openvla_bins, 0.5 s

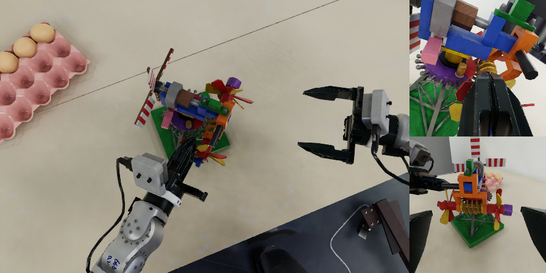R 162 -28 668, -98 -15 9, 17 -94 28, 81. L -23 12 706, 45 -84 32, 84 27 -47, 0. Camera 829, 0 -28 -96

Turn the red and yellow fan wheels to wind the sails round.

128 128 128 128 128 128 255 152 134 129 128 124 116 0
